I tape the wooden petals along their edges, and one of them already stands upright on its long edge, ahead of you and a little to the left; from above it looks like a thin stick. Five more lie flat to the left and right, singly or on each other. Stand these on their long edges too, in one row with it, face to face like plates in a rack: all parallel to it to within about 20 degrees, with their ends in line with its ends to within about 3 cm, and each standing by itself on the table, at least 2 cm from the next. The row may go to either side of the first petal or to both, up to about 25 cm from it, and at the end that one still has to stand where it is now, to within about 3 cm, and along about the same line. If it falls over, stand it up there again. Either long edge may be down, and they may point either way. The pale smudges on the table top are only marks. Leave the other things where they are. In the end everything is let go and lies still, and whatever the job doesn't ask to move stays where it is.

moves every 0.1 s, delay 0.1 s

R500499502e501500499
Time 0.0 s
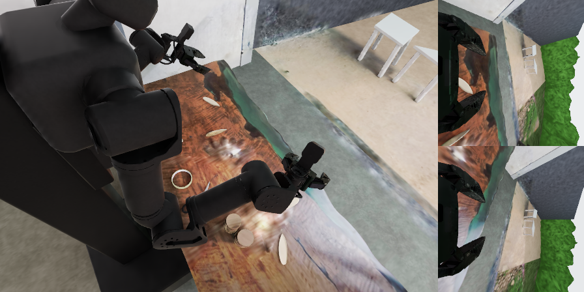C556 R582692361556557560573500432095e465656303 L493696501577559524528501404095e390657421

R501498507501499499500e503499497
R502495514502498498500e507498494
R503495519502497498500e511497491
R502494525502496498500e515496488
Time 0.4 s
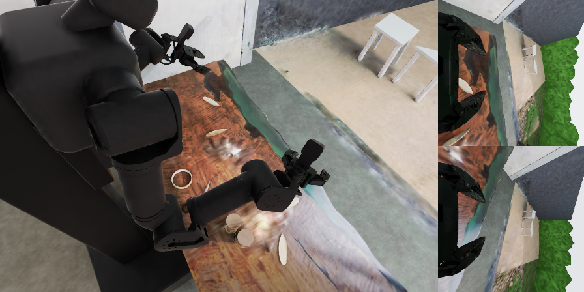C556 R583691365556555562574500433095e466655301 L493696501577559524528501404095e390657421

R501494528502496499500e518495485
R498496529502496499500e520493483
R495499528502496500500e521491481
R491504526501496502500e522489480
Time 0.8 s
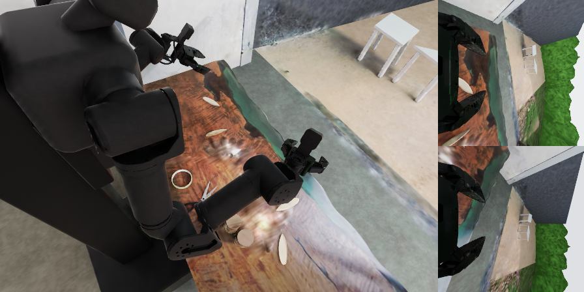C556 R583689377554551567577503436095e473653295 L493696501577559524528501404095e390657421

R490509521500498503500e524487479
R488515515499499505500e524485479
R485522507497500507500e524483479
R486527498495502507500e524481478
